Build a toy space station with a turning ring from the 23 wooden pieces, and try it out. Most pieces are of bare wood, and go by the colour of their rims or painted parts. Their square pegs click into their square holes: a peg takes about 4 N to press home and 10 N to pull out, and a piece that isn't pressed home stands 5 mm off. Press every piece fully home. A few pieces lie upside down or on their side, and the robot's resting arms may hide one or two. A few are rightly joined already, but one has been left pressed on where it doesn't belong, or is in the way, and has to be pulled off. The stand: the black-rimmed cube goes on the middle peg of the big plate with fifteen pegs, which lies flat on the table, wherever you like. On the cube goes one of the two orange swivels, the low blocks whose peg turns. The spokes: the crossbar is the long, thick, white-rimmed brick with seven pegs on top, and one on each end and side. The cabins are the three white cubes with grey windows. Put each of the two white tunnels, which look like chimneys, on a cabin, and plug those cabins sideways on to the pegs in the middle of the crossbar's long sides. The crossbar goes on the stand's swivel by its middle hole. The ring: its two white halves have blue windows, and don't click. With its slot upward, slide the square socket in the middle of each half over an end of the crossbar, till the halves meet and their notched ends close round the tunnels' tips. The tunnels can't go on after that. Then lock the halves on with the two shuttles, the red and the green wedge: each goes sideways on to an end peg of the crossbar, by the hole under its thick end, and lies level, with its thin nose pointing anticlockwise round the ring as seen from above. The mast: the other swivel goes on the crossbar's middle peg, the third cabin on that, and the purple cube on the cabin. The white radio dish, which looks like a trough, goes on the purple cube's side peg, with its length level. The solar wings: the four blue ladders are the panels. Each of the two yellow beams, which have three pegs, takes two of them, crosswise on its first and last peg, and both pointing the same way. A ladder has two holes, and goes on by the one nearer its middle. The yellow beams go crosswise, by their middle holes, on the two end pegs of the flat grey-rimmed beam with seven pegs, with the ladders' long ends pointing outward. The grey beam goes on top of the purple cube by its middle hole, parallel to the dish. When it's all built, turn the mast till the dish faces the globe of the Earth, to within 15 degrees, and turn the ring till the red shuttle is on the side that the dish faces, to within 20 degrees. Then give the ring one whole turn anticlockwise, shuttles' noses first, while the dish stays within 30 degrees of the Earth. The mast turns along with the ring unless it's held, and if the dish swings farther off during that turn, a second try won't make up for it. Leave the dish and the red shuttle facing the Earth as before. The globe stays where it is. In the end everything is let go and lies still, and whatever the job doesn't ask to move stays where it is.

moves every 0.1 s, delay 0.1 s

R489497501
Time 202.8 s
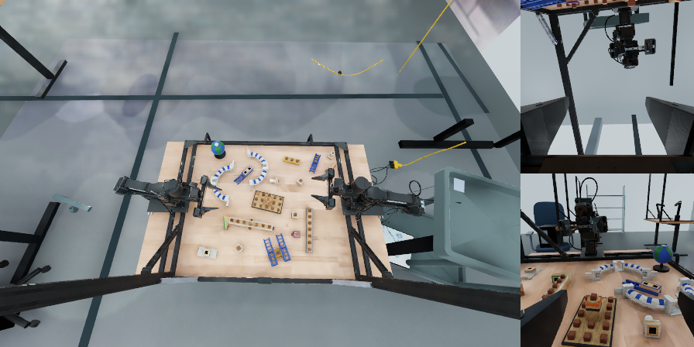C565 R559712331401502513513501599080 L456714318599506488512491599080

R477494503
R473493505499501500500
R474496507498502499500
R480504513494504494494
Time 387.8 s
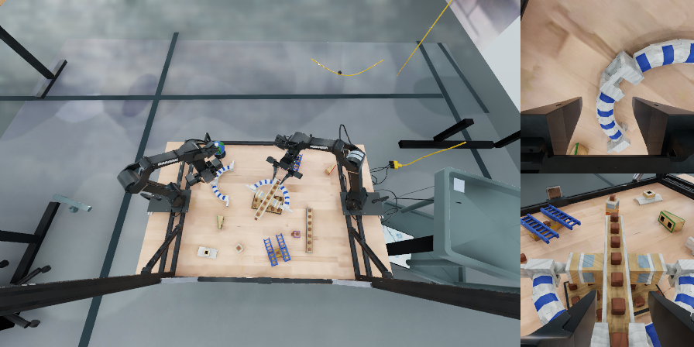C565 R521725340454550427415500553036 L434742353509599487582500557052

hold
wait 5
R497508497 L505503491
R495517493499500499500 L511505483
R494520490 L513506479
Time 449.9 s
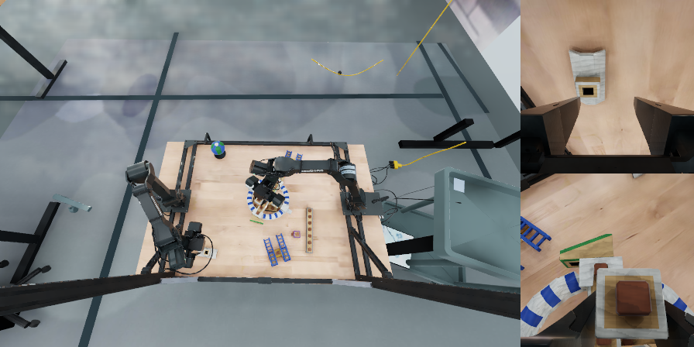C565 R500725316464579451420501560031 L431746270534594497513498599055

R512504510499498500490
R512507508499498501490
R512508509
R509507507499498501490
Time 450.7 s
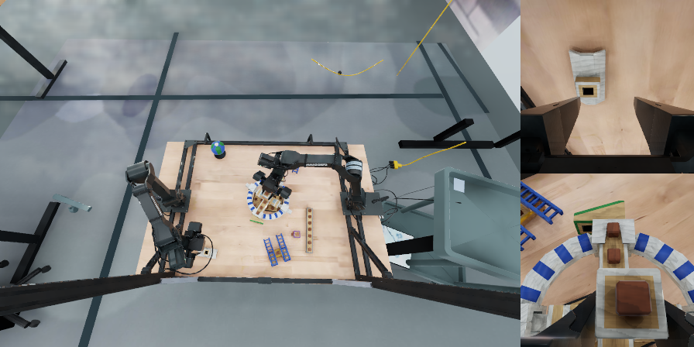C565 R508728322465577447417501556031 L431746270534594497513498599055

R504502502
R504503503
R504503502500499501490
R503502502
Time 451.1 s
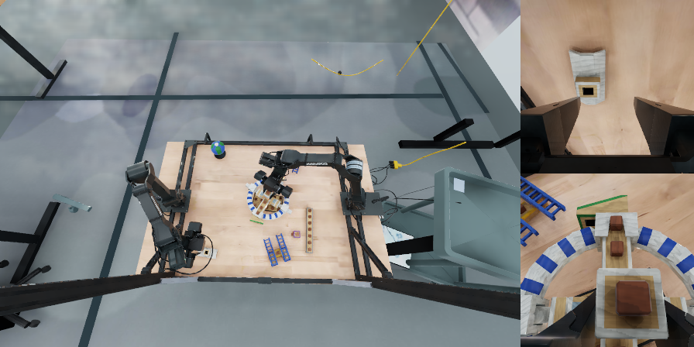C565 R509728323465577446417501556031 L431746270534594497513498599055

hold
hold
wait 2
R500503501
R501505501500500499490
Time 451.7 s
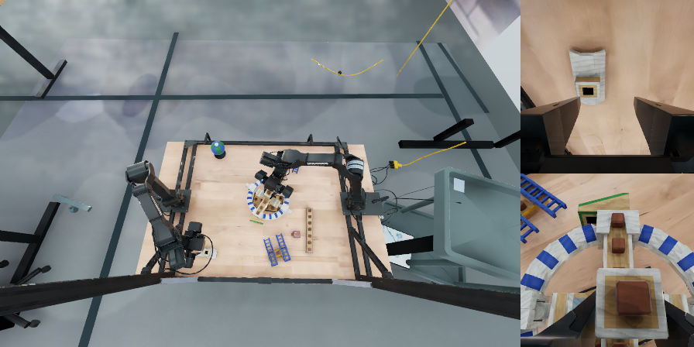C565 R510729324465577446417500555031 L432746270534594497513498599055

R501505501
R501503501
R501504500
R500505500
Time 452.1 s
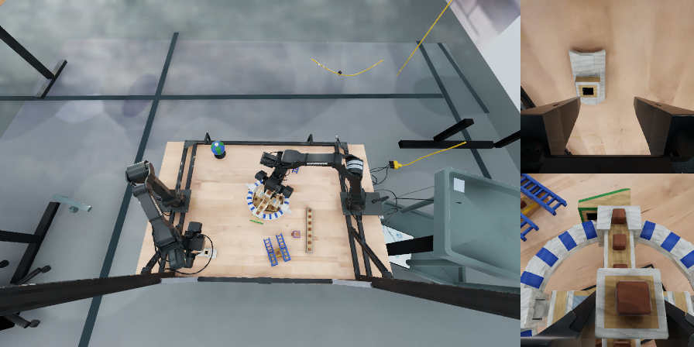C565 R510730324465577446417501555031 L432746270534594497513498599055

R500504500
R500504500
R500505500
R500504500
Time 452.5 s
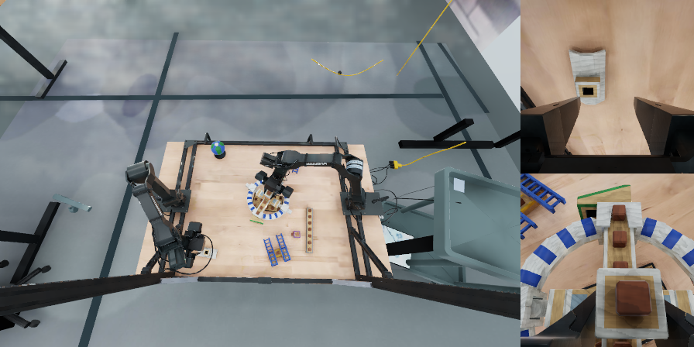C565 R510732324465577446417501555031 L432746270534594497513498599055

R500504500501500499490
R501506500
R500506500
R500505501
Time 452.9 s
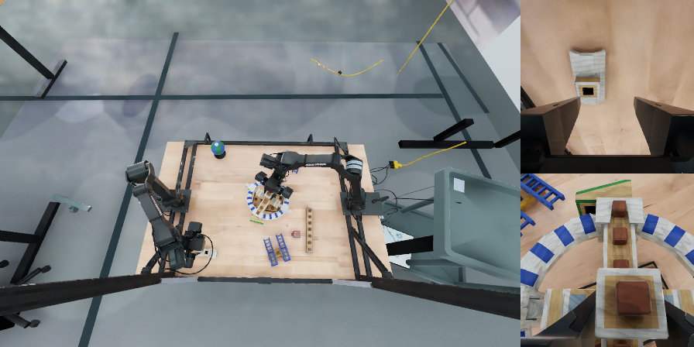C565 R510733324466577447416501555031 L432746270534594497513498599055

R501505501
R502506500
R501507500
R502507501500500498490
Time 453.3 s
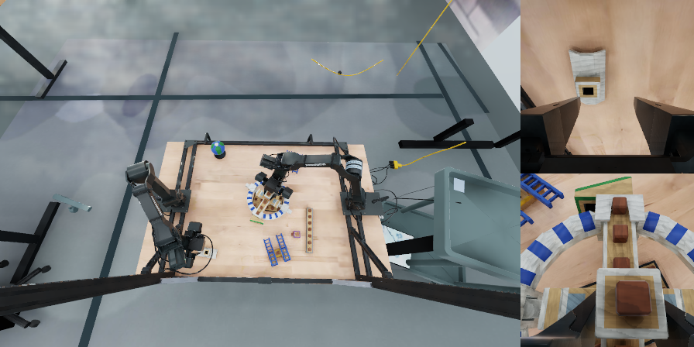C565 R510734324465577446416500555031 L432746270534594497513498599055

R502506501
R500500500500500500490
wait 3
R500501500
R500500499
R500500500500500499507
hold
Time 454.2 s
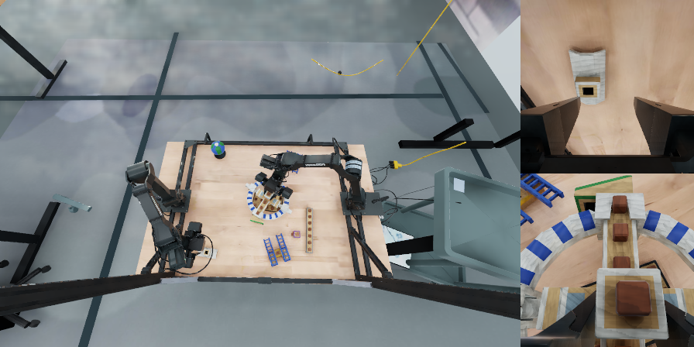C565 R510735324466577446416501555031 L432746270534594497513498599055

hold
hold
hold
R500500500500500500524
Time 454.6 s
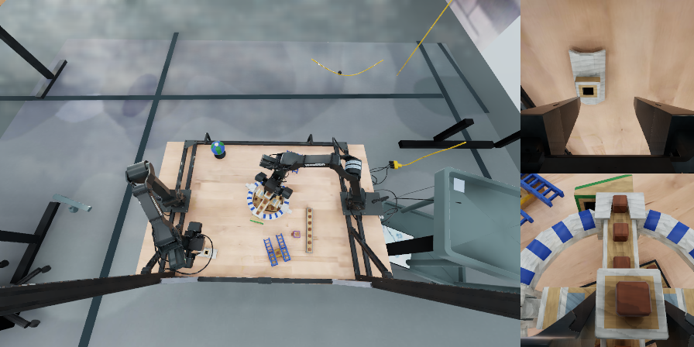C565 R510735324466577446416501555031 L432746270534594497513498599055

R500501501500500500524
R500500500500500500516
hold
hold
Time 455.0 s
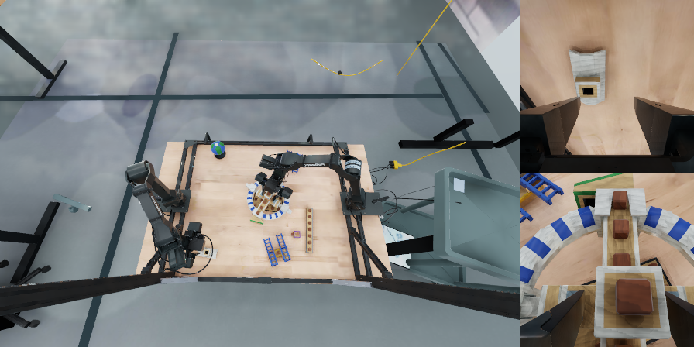C565 R510735324466578447416502555054 L432746270534594497513498599055

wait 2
R502489503
R504480506
R505475508
R505476507
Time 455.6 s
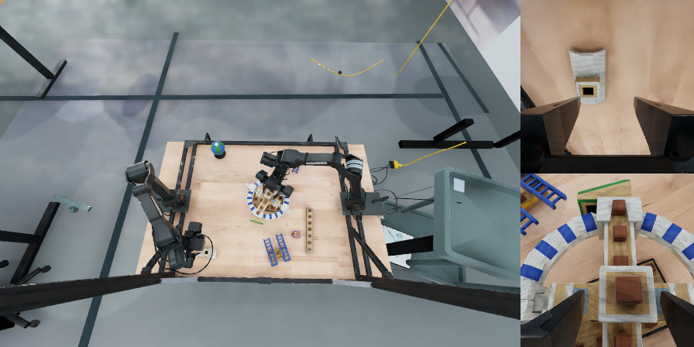C565 R511730326466578447417502555054 L432746270534594497513498599055

R504464496502502498500
R505452487503504495500
R510450477504506493500
R514454472505508491500
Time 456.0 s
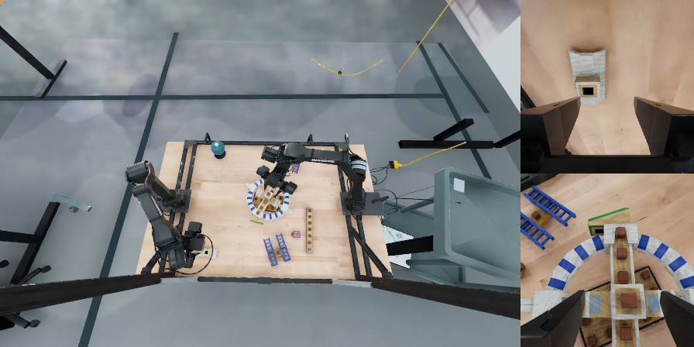C565 R513714323468580450418503558054 L432746270534594497513498599055

R518463467507512490500
R521468466508514491500
R520479467508515493500
R518486469508516495500
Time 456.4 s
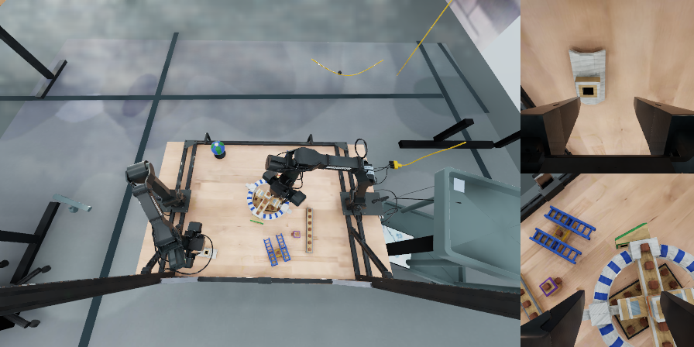C565 R519700310472589463430507571054 L432746270534594497513498599055

R511494480506511497500
R510501481505513499500
R510505476506516501500
R510512470505519503500
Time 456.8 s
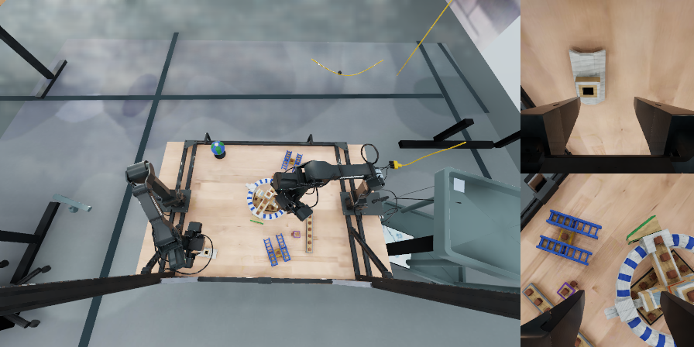C565 R524698300469592477444502583054 L432746270534594497513498599055

R508518471504519504500
R504513484502512503500
R504515486501510504500
R505522483500512506500
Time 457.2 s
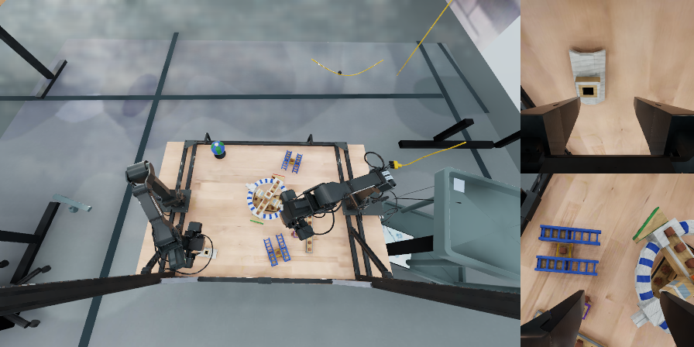C565 R527703291461592490463495593054 L432746270534594497513498599055

R505523482500512505500
R506524486499511505500
R507528487498510506500
R509532485498511507500
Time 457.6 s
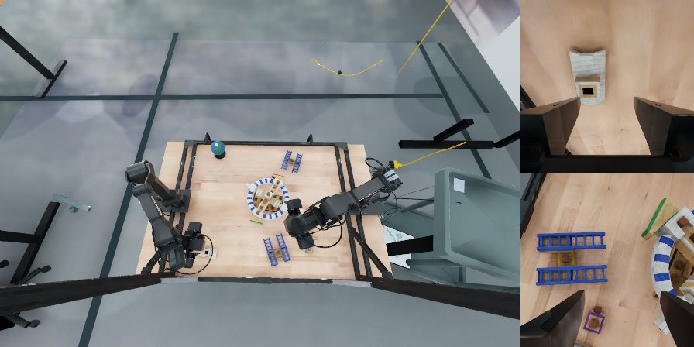C565 R530713284453588496478493597054 L432746270534594497513498599055

R511532489498510507500
R512533492497508506500
R513534494496508506500
R509521496498505504500
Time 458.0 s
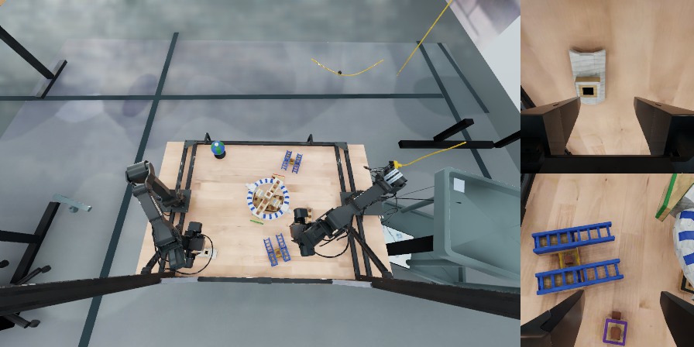C565 R535726280445584500491495599054 L432746270534594497513498599055

R510520500498504503500
R513526502498505504500
R516532502498505504500
R511521501498504503500
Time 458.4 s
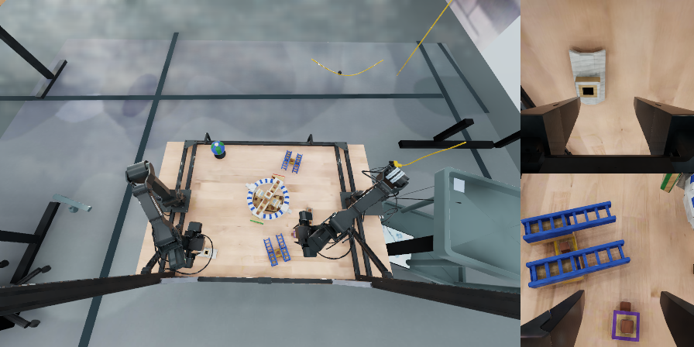C565 R540736280441580501499497600054 L432746270534594497513498599055

R509516503498502502500
R509515504499502502500
R509515505
R506511504499502502500
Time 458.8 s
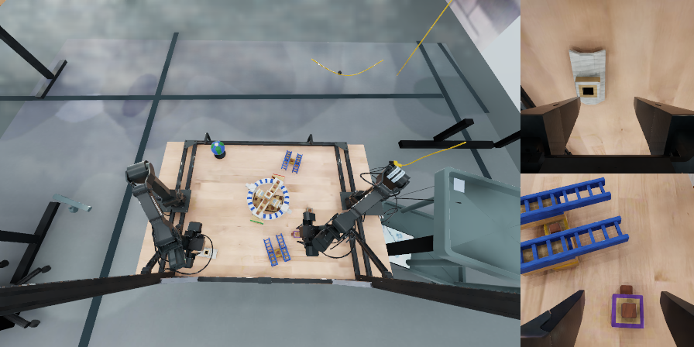C565 R544743281438579502502499600054 L432746270534594497513498599055

R505509503
R505507503
R504506502
R502505502
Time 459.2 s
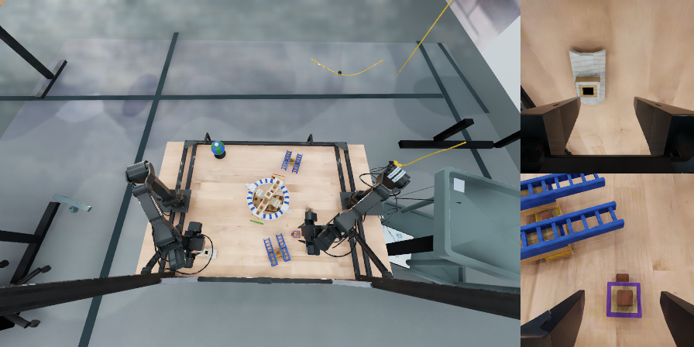C565 R546746283437578502503500600054 L432746270534594497513498599055

R502504501499501501500
R503504501
R503504501
R502504502
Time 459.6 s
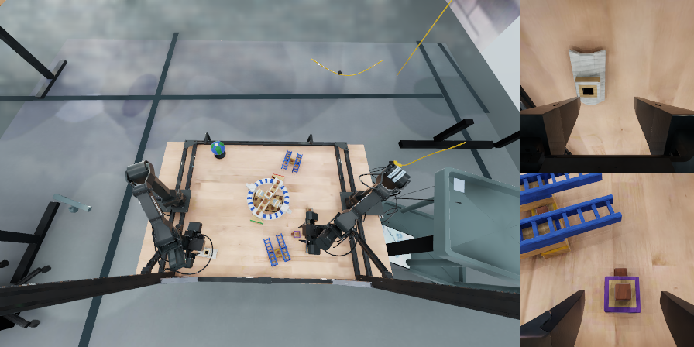C565 R547748283436577502504501600054 L432746270534594497513498599055

R501503501
hold
hold
hold
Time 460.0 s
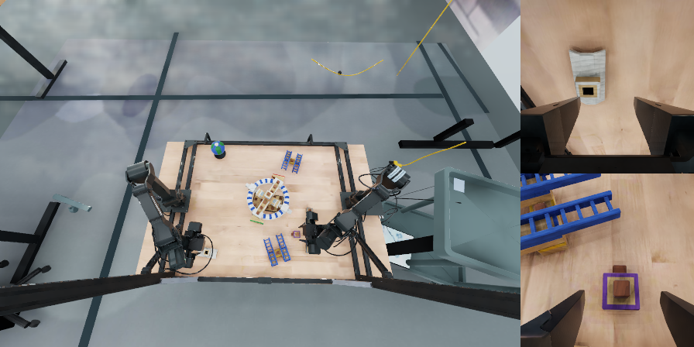C565 R548749284436577502504501600054 L432746270534594497513498599055

hold
R497509501 L506502491
R494518500 L513504482500501500500
R492520501 L514509482
R493517499 L510513488500502500500
R496510500 L505509494
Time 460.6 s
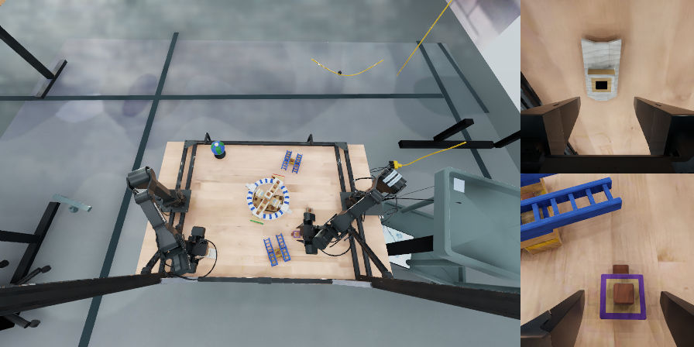C565 R545755284436577502505501600054 L436748265534594497514498599055

R498505500 L503509497
R499503500 L503511500
R499503500 L502512500
R499503500 L502510500
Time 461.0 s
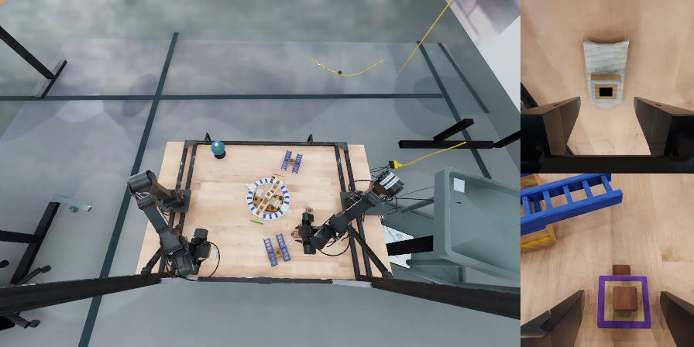C565 R545757284436577502505501600054 L437752264534594496515498599055

L501507500
R500501499 L501505500
R499501499 L501505500
R499502499 L501505500
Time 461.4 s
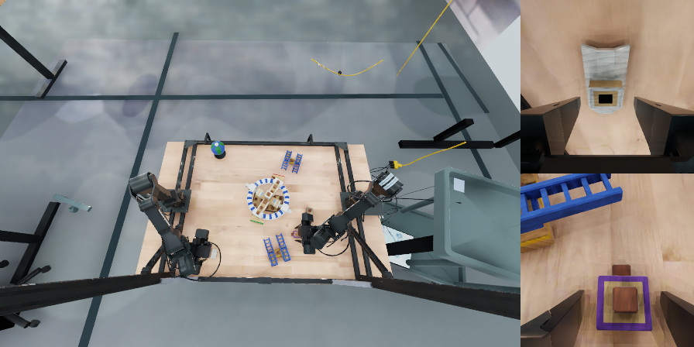C565 R544758284436577502505501600054 L437755264534594496515498599055

R499502500 L500505501
L501505500
L501505500
R500500500500501500460 L500503500
